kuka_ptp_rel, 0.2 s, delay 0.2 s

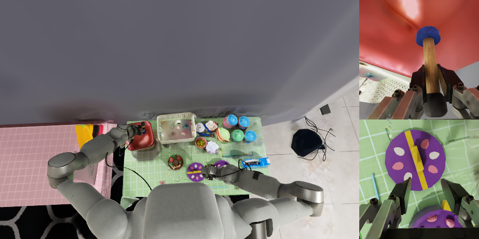R joints -45 30 -47 105 16 -28 -9, 252 -150 75, 21 32 -92, 96 -25 13, 47. L joints 1 -42 77 -75 104 -16 0, 550 236 123, 46 -32 -83, 57 82 0, 17. Camera 69 -4 1486, 36 0 -93, -4 -100 -1

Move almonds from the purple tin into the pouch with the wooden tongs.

R: PTP_REL {A1 -5.67, A2 -1.38, A3 1.56, A4 0.47, A5 3.83, A6 4.52, A7 10.22}
R: GRIP(47.0)
L: PTP_REL {A1 1.64, A2 -1.36, A3 -0.71, A4 2.47, A5 0.55, A6 1.05, A7 -0.53}
L: GRIP(0.0)
